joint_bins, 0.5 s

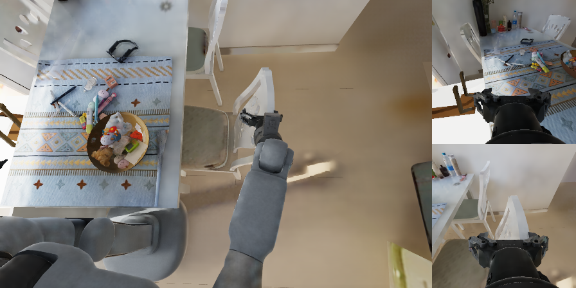R joints -128 11 74 78 76 -20 -20, 474 -687 144, 76 -2 -65, -5 -100 -3, 102. L joints 129 -70 -74 -136 -27 31 31, 300 340 133, 78 -22 -59, -28 -96 -1, 102. Camera 151 -565 860, 25 5 -97, 1 -100 -5

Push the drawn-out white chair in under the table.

128 133 130 149 130 122 145 255 128 128 128 128 128 128 128 255
